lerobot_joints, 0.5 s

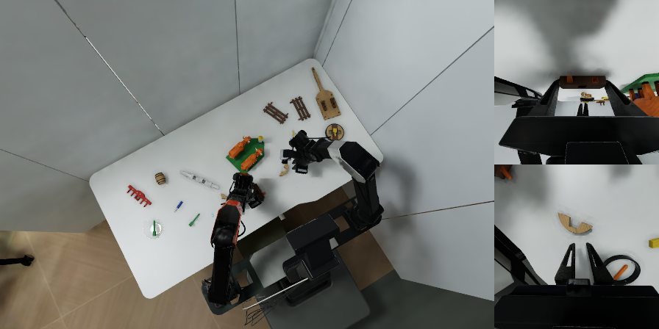R joints 19 116 -56 15 12 -37, 308 -177 46, 8 29 -95, 84 -53 -9, 17. L joints -39 128 -61 -3 -20 -135, 282 13 14, 3 -51 -86, 100 4 1, 75. Camera 119 148 1462, 20 -10 -98, -46 -89 0
{"right_j1.pos": 19.1, "right_j2.pos": 116.1, "right_j3.pos": -55.7, "right_j4.pos": 14.8, "right_j5.pos": 12.2, "right_j6.pos": -37.3, "right_grip.pos": 18, "left_j1.pos": -39.0, "left_j2.pos": 128.3, "left_j3.pos": -60.9, "left_j4.pos": -2.7, "left_j5.pos": -19.6, "left_j6.pos": -134.7, "left_grip.pos": 78}

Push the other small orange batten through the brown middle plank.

{"right_j1.pos": 11.6, "right_j2.pos": 117.9, "right_j3.pos": -63.4, "right_j4.pos": 25.1, "right_j5.pos": 5.8, "right_j6.pos": -34.2, "right_grip.pos": 21, "left_j1.pos": -39.0, "left_j2.pos": 128.3, "left_j3.pos": -60.9, "left_j4.pos": -2.7, "left_j5.pos": -19.6, "left_j6.pos": -134.7, "left_grip.pos": 36}
